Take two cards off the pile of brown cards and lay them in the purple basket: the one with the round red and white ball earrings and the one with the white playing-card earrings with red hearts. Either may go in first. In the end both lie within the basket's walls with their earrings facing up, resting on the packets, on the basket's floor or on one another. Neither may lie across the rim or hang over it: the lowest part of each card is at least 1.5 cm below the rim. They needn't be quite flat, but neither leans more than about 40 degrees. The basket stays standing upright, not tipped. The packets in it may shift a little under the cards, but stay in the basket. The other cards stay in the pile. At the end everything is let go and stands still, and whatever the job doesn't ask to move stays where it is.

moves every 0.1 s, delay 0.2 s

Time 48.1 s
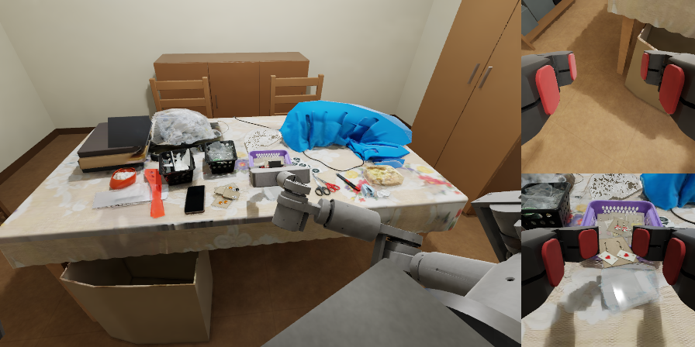C536 R508646458488549586599501513025e582616342 L323670308458569558584505554106e421631215 E468536

R503499502
R503499502
R503499502
R503499502
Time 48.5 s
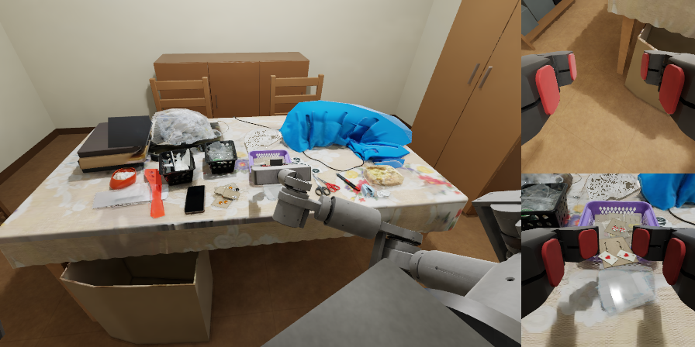C536 R510646459489550586599501512025e582616342 L323670308458569558584505554106e421631215 E468536

R503499502499500500490
R503499502
R503499502
R503499502
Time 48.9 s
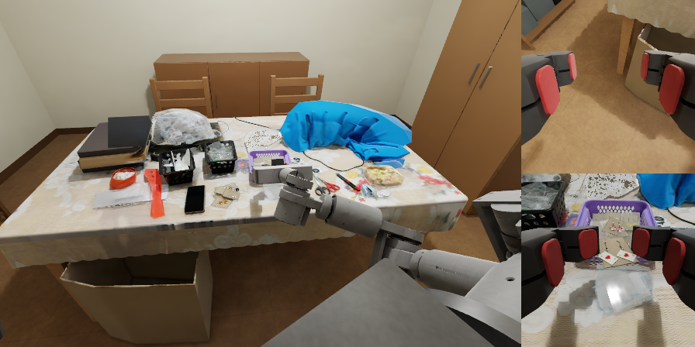C536 R511646460490551585599501512025e583616343 L323670308458569558584505554106e421631215 E468536

R503499501499500500490
hold
hold
hold
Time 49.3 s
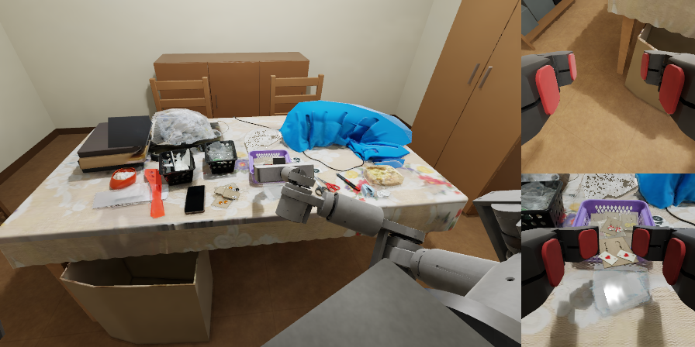C536 R512646460489552585599501512025e583615343 L323670308458569558584505554106e421631215 E468536

hold
R500500507
R499500513
R499500514
R499499514500501500490
